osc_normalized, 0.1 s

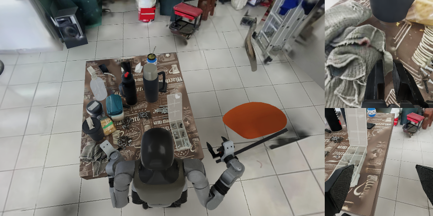R 161 -287 164, 90 33 -28, 33 -94 -4, 82. L 181 287 23, 55 49 -68, 68 -74 2, 10. Camera -174 6 1079, 51 -3 -86, -3 -100 2

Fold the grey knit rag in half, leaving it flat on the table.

[0.000, 0.000, 0.000, 0.000, 0.000, 0.000, -1.00, 0.003, 0.002, 0.001, 0.005, 0.004, -0.006, 1.00]
